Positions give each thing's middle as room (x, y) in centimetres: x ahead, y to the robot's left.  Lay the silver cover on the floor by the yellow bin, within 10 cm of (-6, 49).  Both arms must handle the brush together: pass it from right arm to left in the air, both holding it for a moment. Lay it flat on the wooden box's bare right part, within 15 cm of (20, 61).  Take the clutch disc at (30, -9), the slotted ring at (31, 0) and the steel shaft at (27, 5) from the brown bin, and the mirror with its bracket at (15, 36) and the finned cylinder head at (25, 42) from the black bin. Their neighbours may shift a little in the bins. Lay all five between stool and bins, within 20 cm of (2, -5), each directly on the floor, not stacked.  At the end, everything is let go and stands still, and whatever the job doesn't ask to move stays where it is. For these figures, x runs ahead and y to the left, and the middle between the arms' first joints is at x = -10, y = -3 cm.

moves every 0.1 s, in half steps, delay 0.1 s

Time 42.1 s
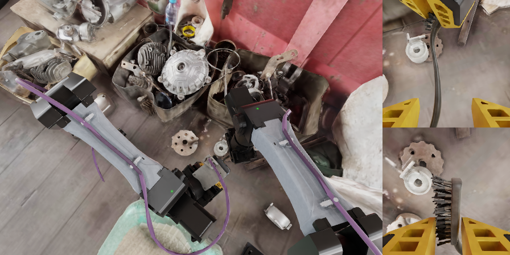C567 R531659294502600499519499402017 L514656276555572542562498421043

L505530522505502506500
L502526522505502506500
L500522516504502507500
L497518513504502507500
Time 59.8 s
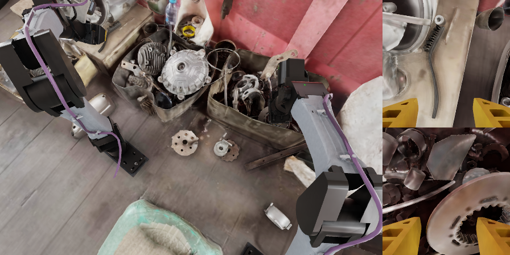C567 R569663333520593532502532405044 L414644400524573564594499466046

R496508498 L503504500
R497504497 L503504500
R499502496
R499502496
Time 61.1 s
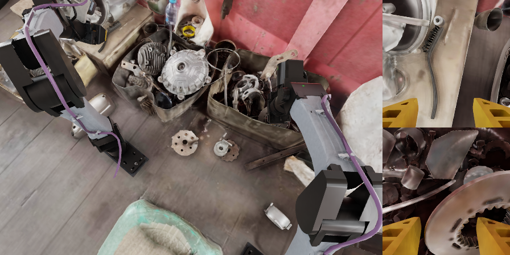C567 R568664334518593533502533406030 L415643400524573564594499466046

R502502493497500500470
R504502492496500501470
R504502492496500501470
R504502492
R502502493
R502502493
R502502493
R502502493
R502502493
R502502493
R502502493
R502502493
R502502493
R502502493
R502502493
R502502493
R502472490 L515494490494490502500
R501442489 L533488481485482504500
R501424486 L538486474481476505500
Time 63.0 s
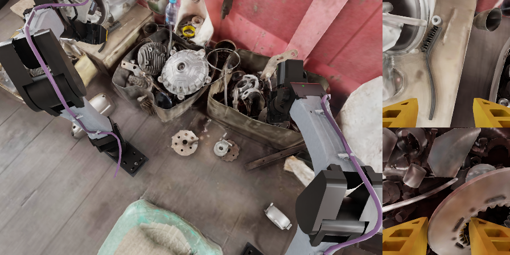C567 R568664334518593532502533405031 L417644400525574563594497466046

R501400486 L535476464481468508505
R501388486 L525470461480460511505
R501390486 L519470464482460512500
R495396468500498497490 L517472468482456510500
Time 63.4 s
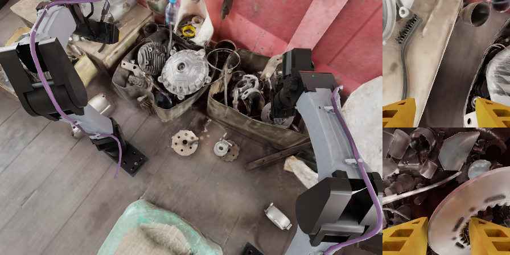C567 R568651334517593532502533406031 L428644396519582555597494476051

R485406447497494497490 L513470471483454511500
R481414438496492498490 L511466476488454510500
R471412418499490498490 L509466480489456509509
R458414392499486498490 L506468482491456508509
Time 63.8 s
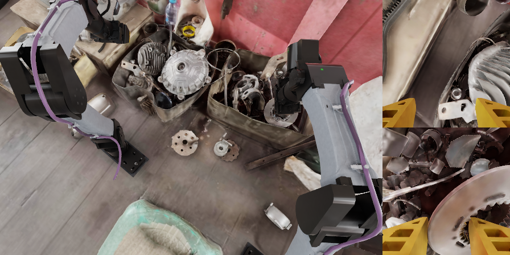C567 R567646332517593533503533406030 L436643393511588547599493491055

R450426373497482497490 L507470484491456508505
R456444389496484498473 L500476487494462508500
R460454416502484499500 L501484489492462506506
R462462425504486499500 L501492492489460506506
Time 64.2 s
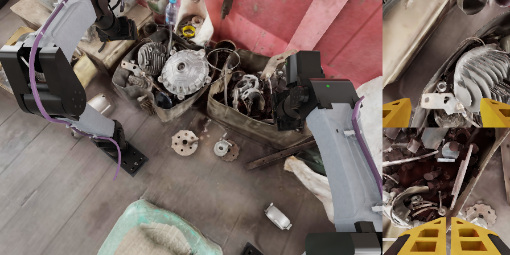C567 R561640316514594530511529405000 L441641391505590544600492505062

R456466415504484499500 L509494492489460506500
R500500500500500500500 L500500500500500500500
R500500500500500500500 L500500500500500500500
R506504511 L493498501
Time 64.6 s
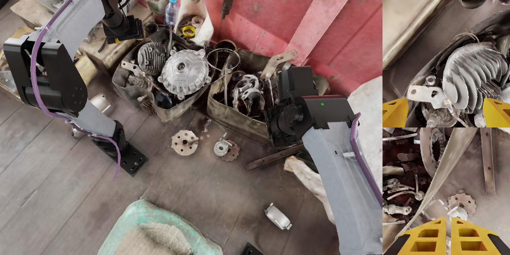C567 R557643310513595527515525404000 L445642390504592539599491512065

R499496493 L494494502
R497482497 L490494503
R499480498 L490494503
R499480498 L490494503
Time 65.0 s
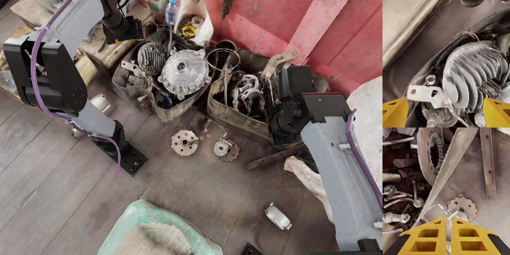C567 R558645309513596525514523404000 L445642390504592539599490512065

R504480505 L490494503
R517486524500498503500 L490494503
R535494549497494505500 L490494503
R557504572493492511500 L491496502
R566516568489490512500 L494494502
R561516549489488512500 L494496502
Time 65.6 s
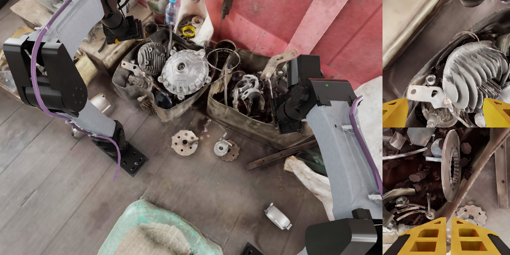C567 R566648320509597523514521403000 L445642390504592539599490512065

R539508525490488510500 L494496502
R512492505495490507500 L494496502
R496480495498492504500 L494496502
R491476492 L494496502
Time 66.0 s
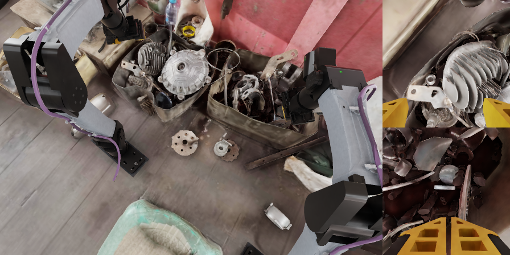C567 R572652324505598519517518403000 L445642390504592539599490512065

R493476495 L496496501
R495476497 L496496501
R496476495 L496496501
R495476497 L497496503
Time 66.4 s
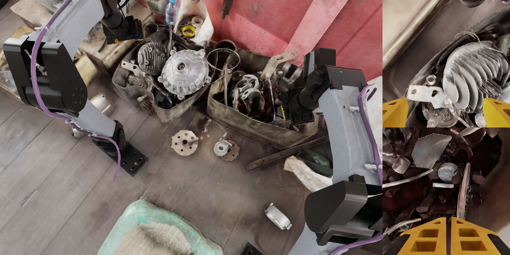C567 R572652324504598519518518403000 L445642390504592539599491512065

R495476497 L497496503
R495476497 L497496503
R495476497 L498496501
R495476497 L498496501
R497478497 L498496501
R497484497 L498496501
R497488497 L498496501
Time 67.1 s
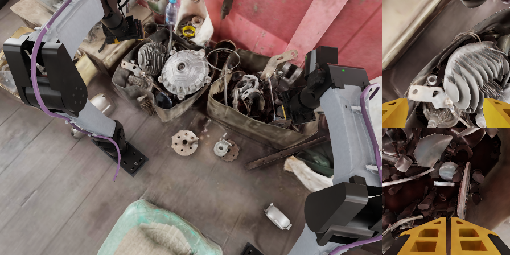C567 R572651324504598519518518403000 L445642390503592539599491512065

R497490497 L498496501
R499490498 L498496501
R500490500 L498496501
R500490500
R500488500
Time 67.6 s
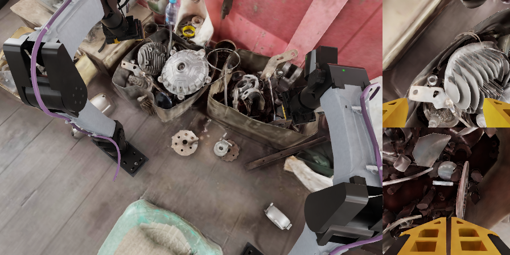C567 R572651323504598519518518403000 L445642390503592540599492512065

R499490498
R498490501
R498490501
R498490501
R502494496500498500519
R504498492499496498519
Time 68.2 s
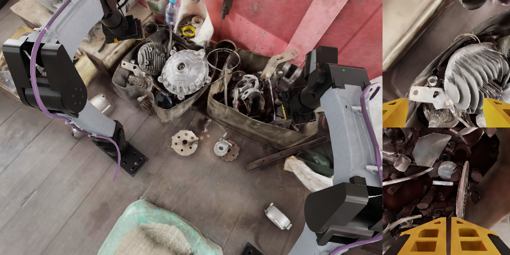C567 R572651323504598519518517403005 L444641390503592540599491512065

R502510490494496499520
R502522490492496499507
R501534492488498502500
R501544492486498501500
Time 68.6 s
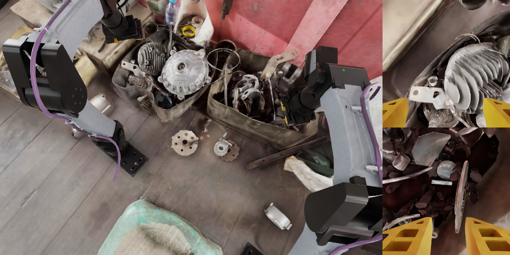C567 R572651323504598518520517404024 L444641390503591540599491512065

R501548492486500501500
R501542492488500502500
R501534492490500500500
R501532492490500500500
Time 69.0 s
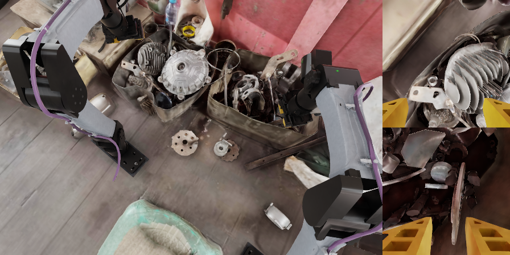C567 R572655323503599514521513403024 L444641390503591540599491512065

R501538492488500502500
R501540492488500502500
R501536492488500502500
R501528492491500502500
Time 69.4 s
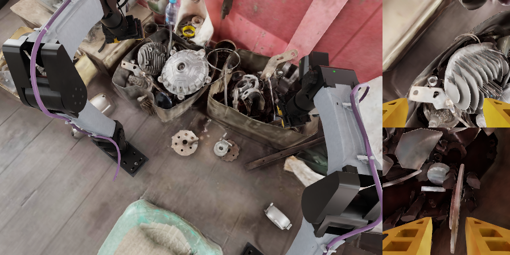C567 R572658323503599511521510403024 L444641390503592540599491512065

R501522492493500501500
R501522492493500501500
R501522492493500501500
R501522492493500501500
R501522492493500501500
R501522492493500501500
R501522492493500501500
R501522492493500501500
R501520492493502501500
R500520490493502501500
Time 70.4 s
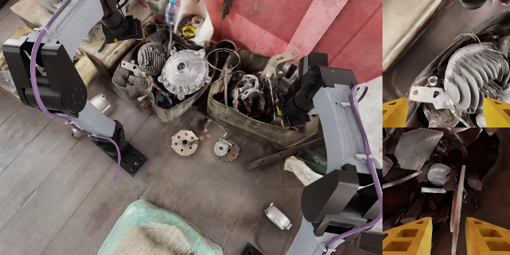C567 R572659323503599512521511403025 L444641390503592540599492512065

R500518487491502502500
R500518487491502502500
R499516486491502502500
R499516486491502502500
R499516486491502502500
R499516486491502502500
R499516486491502502500
R499518486491502502500
R499518486491502502500
R499518486491502502500
R499518486490502500500
R499518486490502500500
R499518486491502502500
R497518484491502502500
R497518484491502502500
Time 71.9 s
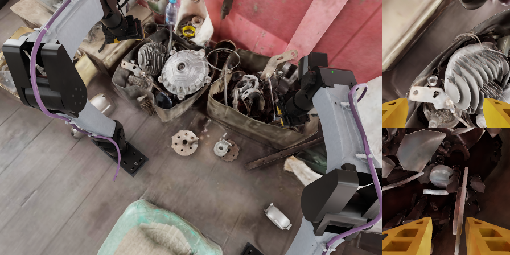C567 R572659324503599513521512403025 L444641390503592540599492512065

R497518484490502500500
R499518483490502500500
R499518483490502500500
R497518484491502502500
R497518484491500502500
R497518484491502502500
R497518484491502502500
R497518484491502502475
R497518484491502502475
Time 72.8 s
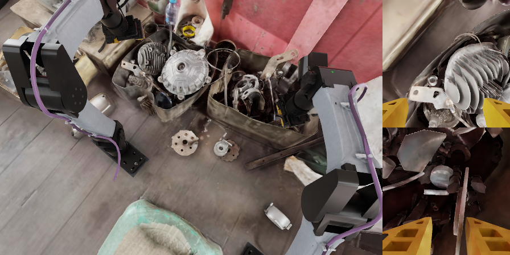C567 R572660322503599510521509403009 L444641390503592540599492512065

R495514494496500501491
R497512503
R497512503
R497512503
R495512504
R497512503
R497512503
R497512503
R494512502
R495512504
R497512503
R497512503
R497512503
R497512503
R495512504
R497512503
R497512503
R495494504
R495478504
R495460507
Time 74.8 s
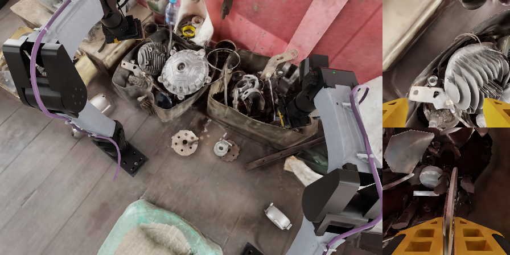C567 R573660321502600508519507402005 L444641390503592540599492512065

R495444509
R493424511507498499497
R495404512514498499497
R493378511527498496497
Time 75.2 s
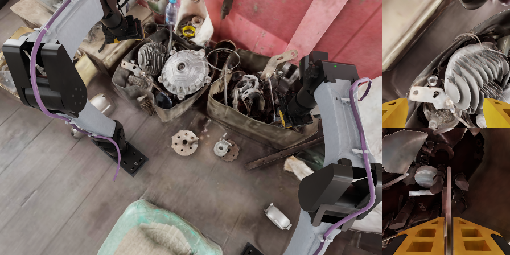C567 R573657321502600501519501402003 L444641390503592540599492512065

R493356511539498494497
R492344506546498493497
R492348506545498494497
R491330508553496492497
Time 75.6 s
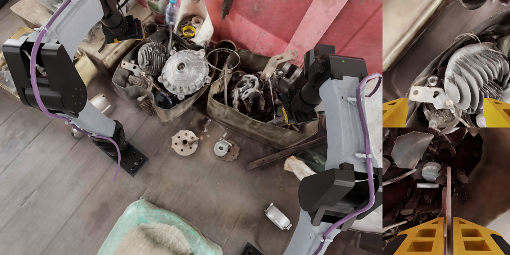C567 R573649320503600507519506402003 L444641390503592540599492512065

R490358510546496493497
R474364493545486492497
R457368473544476490497
R440382456537466488497
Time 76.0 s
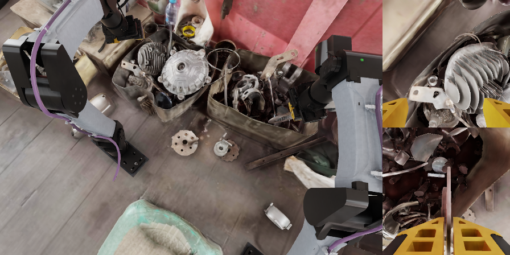C567 R572641319504599515522514403003 L444641390503592540599492512065

R430390443531458487497
R437414445522462489497
R441434447517462489497
R447438448518462488497
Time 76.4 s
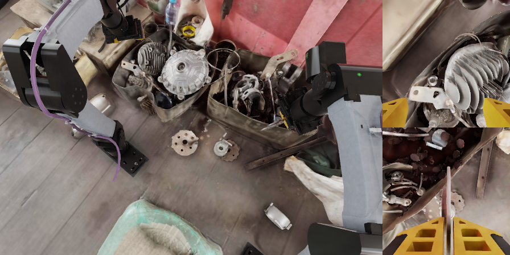C567 R561635309503598519542516411003 L444641390503592540599492512065

R455432454522466489497
R451424452525464490497
R452424451527462488497
R460432458525468490497
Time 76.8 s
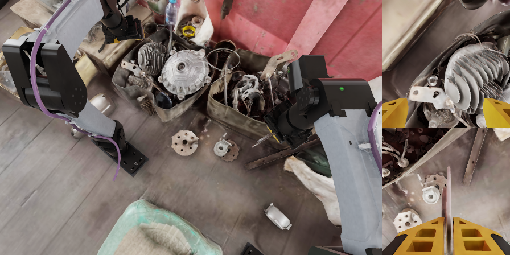C567 R552635299502599515558511420003 L444641390503592540599492512065

R456444456526464494497
R456454456526462500497
R465454467527468501497
R458456477530466512497
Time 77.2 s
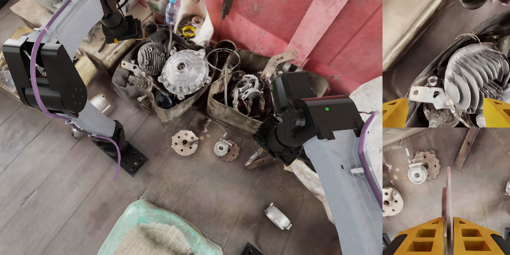C567 R546637290501599511571507430003 L444641390503592540599492512065

R449464482532462520497
R441480479531456529497
R434484479532454536497
R433484488536454540497
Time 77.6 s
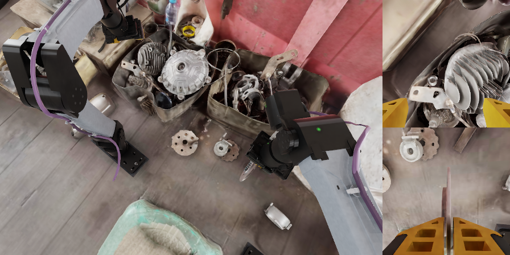C567 R540642281490599508582513444003 L444641390503592540599492512065

R431484495536454543497
R431484497537454545497
R430484500537454548497
R431484497537454548497
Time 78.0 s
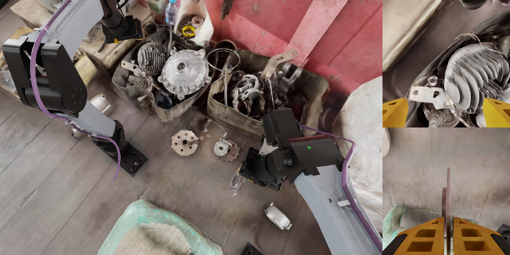C567 R532650274471596503588528461003 L444641390503592540599492512065

R431482497537454548497
R432482499535456549497
R432484499536456550497
R431486497535456552497
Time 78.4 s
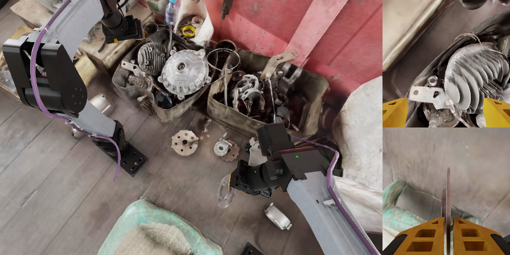C567 R526656269456590497587542476003 L444641390503592540599492512065

R429490496532456551497
R429496496529454551497
R428504494526454551497
R442492501526466541497
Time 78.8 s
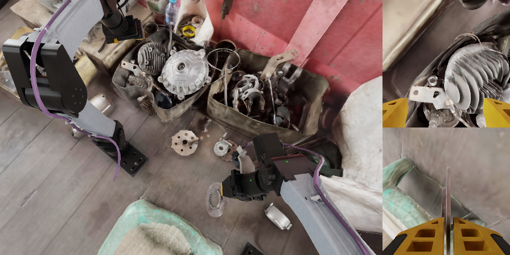C567 R519663263440579487580560496003 L444641390503592540599492512065

R447492508528474537497
R453490515528480531497
R455498514524482529497
R457494514522486526497
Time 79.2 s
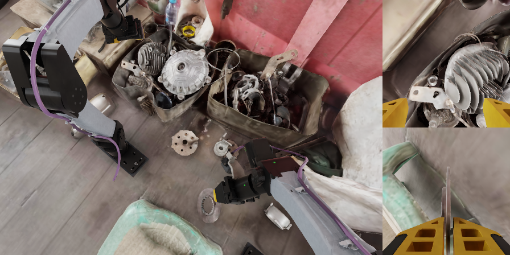C567 R515669260434573482573568505003 L444641390503592540599492512065

R464490519522492523497
R467484522522494521497
R469484525520496518497
R471482524520496518497
